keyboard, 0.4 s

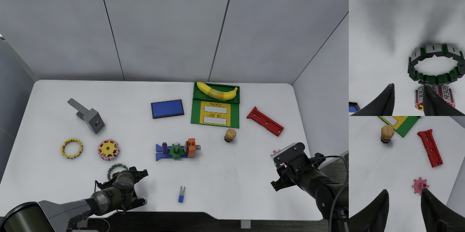R 327 688 212, -3 80 59, 82 -32 47, 33. L -152 888 227, -11 86 49, -95 5 -30, 30. Camera 952, 2 89 46, 100 -2 0

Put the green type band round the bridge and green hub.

R> x1 L> e1
